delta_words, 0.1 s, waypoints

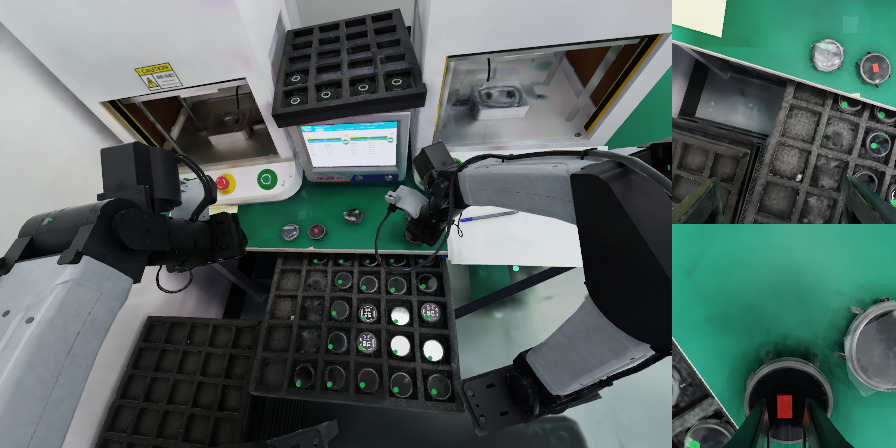R 103 578 316, -23 96 16, 60 0 80, 20. L -255 385 217, -10 89 44, 98 0 22, 60. Camera 607, -13 84 52, 99 15 0

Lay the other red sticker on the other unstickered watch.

R up 25 tipaway 0 open 1 L right 1 up 1 near 1 tipaway 0 close 1
